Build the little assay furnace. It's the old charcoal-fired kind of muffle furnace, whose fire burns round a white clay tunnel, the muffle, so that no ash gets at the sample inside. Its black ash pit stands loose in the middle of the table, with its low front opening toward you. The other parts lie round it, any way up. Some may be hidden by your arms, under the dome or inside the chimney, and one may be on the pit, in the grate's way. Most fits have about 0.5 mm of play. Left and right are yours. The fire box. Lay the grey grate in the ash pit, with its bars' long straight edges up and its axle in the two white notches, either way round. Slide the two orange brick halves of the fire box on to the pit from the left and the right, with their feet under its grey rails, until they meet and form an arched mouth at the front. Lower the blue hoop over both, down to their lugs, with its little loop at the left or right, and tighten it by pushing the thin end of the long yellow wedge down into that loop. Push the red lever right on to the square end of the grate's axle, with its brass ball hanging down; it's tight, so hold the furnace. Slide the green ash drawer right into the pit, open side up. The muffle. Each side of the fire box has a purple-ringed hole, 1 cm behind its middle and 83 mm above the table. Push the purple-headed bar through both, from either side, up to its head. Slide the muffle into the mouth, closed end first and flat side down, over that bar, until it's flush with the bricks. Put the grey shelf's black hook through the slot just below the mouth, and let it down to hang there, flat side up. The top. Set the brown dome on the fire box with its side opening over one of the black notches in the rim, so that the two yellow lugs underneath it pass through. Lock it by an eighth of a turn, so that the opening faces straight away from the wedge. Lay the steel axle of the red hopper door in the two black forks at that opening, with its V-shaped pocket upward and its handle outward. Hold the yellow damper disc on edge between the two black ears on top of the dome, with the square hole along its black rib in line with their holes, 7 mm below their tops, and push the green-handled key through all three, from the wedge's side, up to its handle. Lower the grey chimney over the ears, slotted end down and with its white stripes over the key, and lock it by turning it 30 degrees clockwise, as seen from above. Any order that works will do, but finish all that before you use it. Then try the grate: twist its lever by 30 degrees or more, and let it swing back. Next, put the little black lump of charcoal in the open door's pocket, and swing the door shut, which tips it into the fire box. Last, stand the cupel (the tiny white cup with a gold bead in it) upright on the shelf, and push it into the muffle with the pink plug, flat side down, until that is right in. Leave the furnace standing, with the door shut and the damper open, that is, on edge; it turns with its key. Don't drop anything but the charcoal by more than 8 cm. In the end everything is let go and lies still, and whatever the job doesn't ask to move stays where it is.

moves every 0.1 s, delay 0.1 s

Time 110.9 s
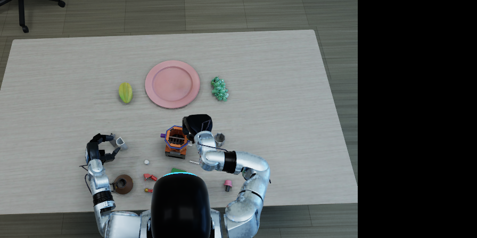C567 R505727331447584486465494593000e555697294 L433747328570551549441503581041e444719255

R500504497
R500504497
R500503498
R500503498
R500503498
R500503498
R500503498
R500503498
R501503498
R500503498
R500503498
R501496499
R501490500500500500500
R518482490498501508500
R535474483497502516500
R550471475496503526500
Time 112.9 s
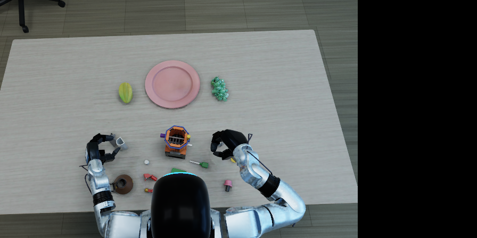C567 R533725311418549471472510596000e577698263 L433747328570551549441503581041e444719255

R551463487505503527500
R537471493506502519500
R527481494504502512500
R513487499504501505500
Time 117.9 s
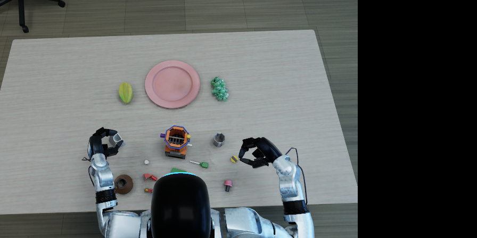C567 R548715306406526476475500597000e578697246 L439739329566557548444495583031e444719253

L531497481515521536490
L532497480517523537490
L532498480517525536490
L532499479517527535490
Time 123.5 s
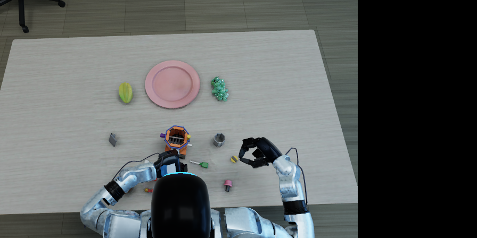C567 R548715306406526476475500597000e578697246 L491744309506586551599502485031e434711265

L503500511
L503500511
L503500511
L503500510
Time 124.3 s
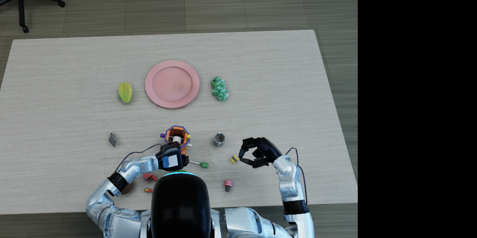C567 R548715306406526476475500597000e578697246 L492744317507586551599501485031e437711271

L502500509
L501500506
L500500503
hold
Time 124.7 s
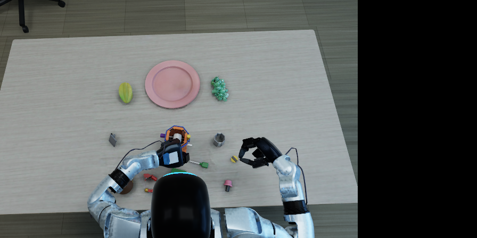C567 R548715306406526476475500597000e578697246 L493744319507586551599501485031e438710273

hold
hold
hold
L500500500500500500515
L500500500500500500515
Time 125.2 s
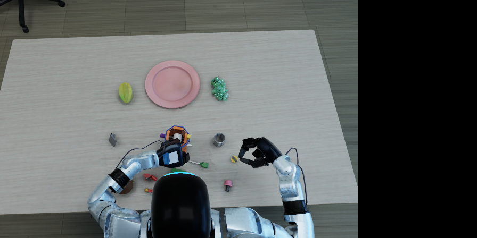C567 R548715306406526476475500597000e578697246 L493744319507586551599501485031e438710273

L500500500500500500512
L500499501501500500508
L500499501501500500507
L500499501501500500506
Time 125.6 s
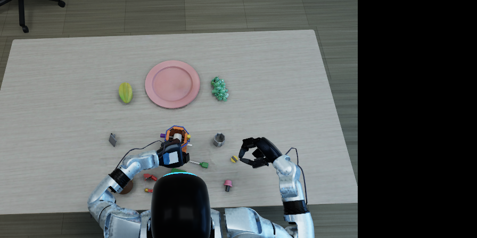C567 R548715306406526476475500597000e578697246 L493744319507586551599501485035e438710272

L500499501501500500505
L499496494501500500505
L498492488501500500505
L498491486500500500505
L499491489500500499505
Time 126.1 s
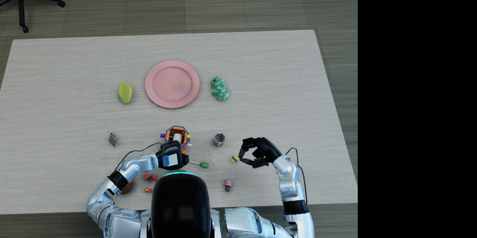C567 R548715306406526476475500597000e578697246 L492743316506586551599502485036e436710271

L500495493500500499505
L500498497500500500505
L500499499499500500505
L500500499499500500505
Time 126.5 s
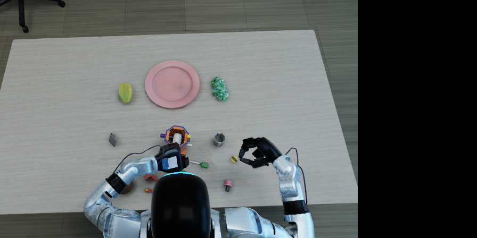C567 R548715306406526476475500597000e578697246 L492741314506585552599502485036e435710269

L500500499499500499505
L500500500500500500505
L500500500500500500505
L501494487510495498463
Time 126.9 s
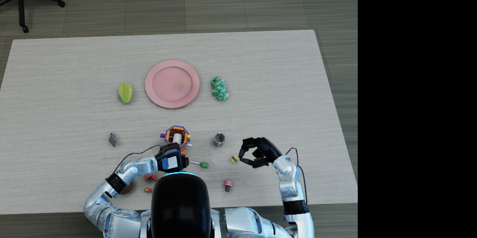C567 R548715306406526476475500597000e578697246 L492741314507586551599502485036e435711267

L503488474520490495463
L501488480532488488474
L499490496539489483492
L500502511534495475500
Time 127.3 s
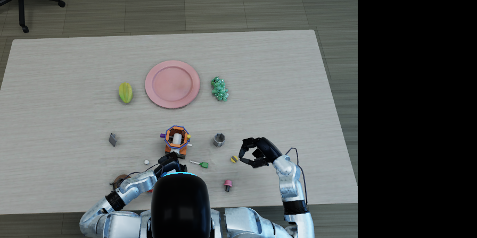C567 R548715306406526476475500597000e578697246 L492739309507567574600493497000e435713259

L499517514525501470500
L498525513512503474500e525518510
L492524515505504485500e519509516
L492517507500503494500
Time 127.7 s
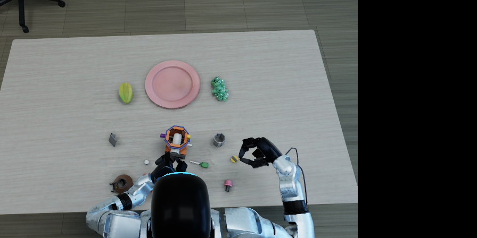C567 R548715306406526476475500597000e578697246 L492743315526543587593465490000e438715262

L496511499498501498500
L499505496
L501503495
L502503495
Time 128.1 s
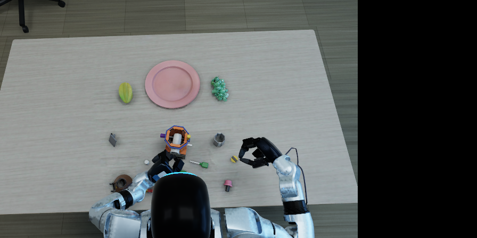C567 R548715306406526476475500597000e578697246 L491745316527543586592462491000e439715265

L502503495
L502502496
L501502498
hold
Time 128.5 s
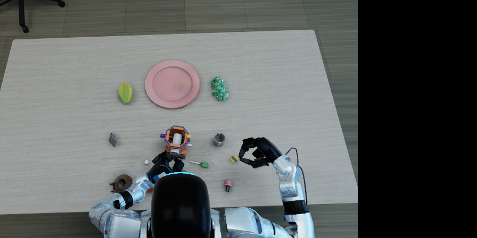C567 R548715306406526476475500597000e578697246 L491746315527544586592462490000e439715265

hold
hold
hold
L501500507
L502500514
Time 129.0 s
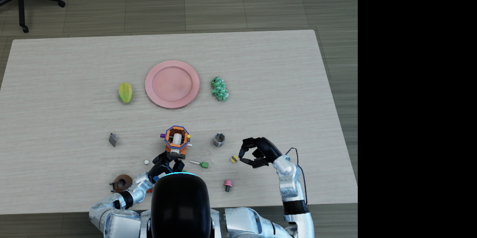C567 R548715306406526476475500597000e578697246 L491746315527544586592463490000e440715265

L502500519
L500500521
L499500514
L498500508
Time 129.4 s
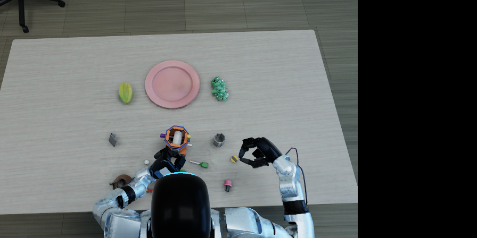C567 R548715306406526476475500597000e578697246 L493746321528544586592463489000e442715268

L498499504
L499498504
L499498504
L499498504
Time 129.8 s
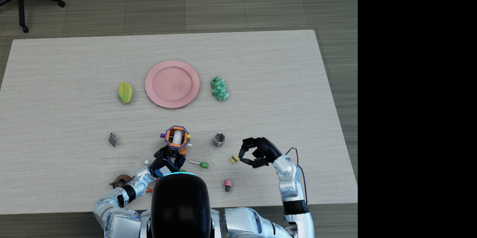C567 R548715306406526476475500597000e578697246 L492747321528544585592463489000e442715268

L499498503
L499498503
L499498503
L499499502
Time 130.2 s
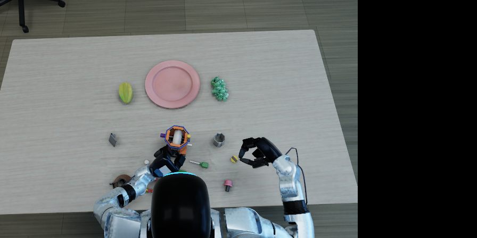C567 R548715306406526476475500597000e578697246 L492747321528544585592463489000e442715269

L500499502
hold
hold
hold
